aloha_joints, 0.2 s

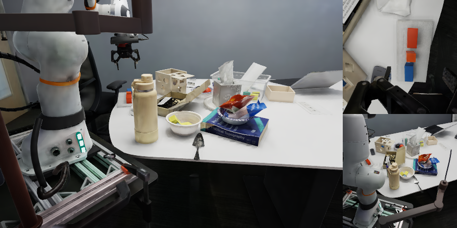R joints 7 14 27 -122 -12 135 -10, 480 313 190, 4 -2 -100, -78 63 -4, 87. Camera -233 -663 442, 68 62 -40, 67 -74 0
[0.127, 0.241, 0.474, -2.132, -0.217, 2.364, -0.177, 1.00]

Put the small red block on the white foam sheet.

[0.115, 0.263, 0.483, -2.107, -0.181, 2.339, -0.232, 1.00]
